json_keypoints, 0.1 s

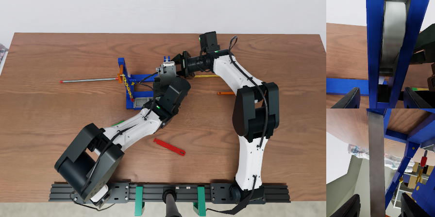R 474 4 123, 4 91 -42, -96 -8 -27, 41. L 430 15 153, 91 4 -41, 7 -100 5, 44. Camera 60 34 796, 34 -1 -94, 0 -100 1
{"right": {"points": [469.4, -105.1, 172.7, 503.1, 6.5, 130.8, 444.6, 1.4, 114.6]}, "left": {"points": [320.5, 10.4, 201.5, 432.3, -16.4, 154.6, 427.9, 47.1, 151.1]}}

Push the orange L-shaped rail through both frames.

{"right": {"points": [470.0, -105.9, 175.0, 504.5, 5.6, 133.3, 445.3, 0.4, 116.3]}, "left": {"points": [318.3, 11.0, 198.2, 428.9, -15.4, 148.1, 424.5, 48.5, 145.7]}}
